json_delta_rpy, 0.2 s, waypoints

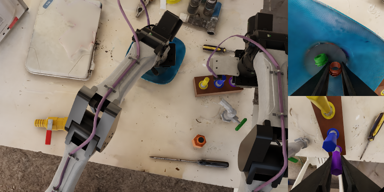R 466 -215 75, -1 -1 -100, 99 11 -1, 19. L 503 23 24, 22 -10 -97, 12 -98 13, 25. Camera 142 12 990, 23 4 -97, 17 -99 0

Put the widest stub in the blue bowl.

{"right": {"position": {"x": 0.0, "y": 0.0, "z": 0.1}, "rotation": {"roll": -0.5, "pitch": -1.1, "yaw": 0.5}, "grip": 0.00}, "left": {"position": {"x": -0.7, "y": 1.4, "z": 2.7}, "rotation": {"roll": -0.7, "pitch": 0.0, "yaw": 0.7}, "grip": 0.15}}
